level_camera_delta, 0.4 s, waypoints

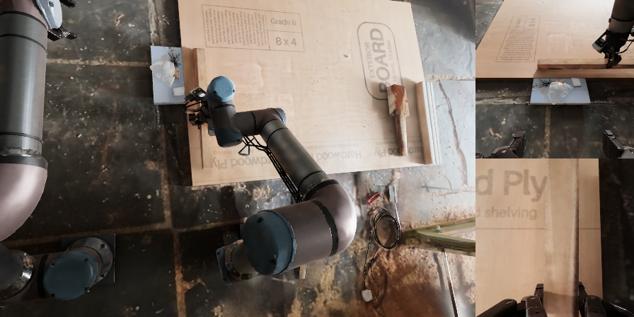R 180 1067 293, 1 100 -8, -99 0 -10, 40. L -222 810 480, 61 79 6, 10 0 -100, 88. Camera 1122, 28 95 15, 96 -28 0

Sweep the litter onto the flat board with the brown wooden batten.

R506503501500499501460 L500500500500500500501
